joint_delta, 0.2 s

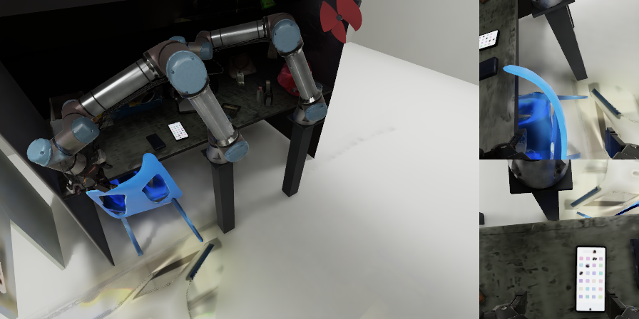R joints 146 -61 73 -102 -90 61, 278 341 200, 0 0 -100, 8 100 0, 88. L joints 175 -67 89 -85 -105 11, -17 811 147, 22 -45 -87, -94 13 -31, 88. Camera -885 761 917, 61 -40 -69, -55 -84 0

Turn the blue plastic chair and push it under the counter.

L512475480547506511500
